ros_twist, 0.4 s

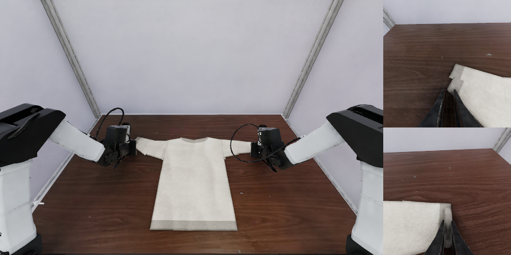R 454 -303 16, 80 -8 -59, -9 -100 1, 11. L 470 300 16, 81 3 -58, 2 -100 -3, 16. Camera -79 6 575, 77 0 -63, 0 -100 0

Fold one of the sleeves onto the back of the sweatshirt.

right_twist: {linear: {x: 0.000, y: 0.000, z: 0.000}, angular: {x: 0.00, y: 0.00, z: 0.00}}
right_gripper: {position: 0.000}
left_twist: {linear: {x: -0.014, y: -0.006, z: 0.050}, angular: {x: -0.02, y: 0.02, z: -0.02}}
left_gripper: {position: 0.030}
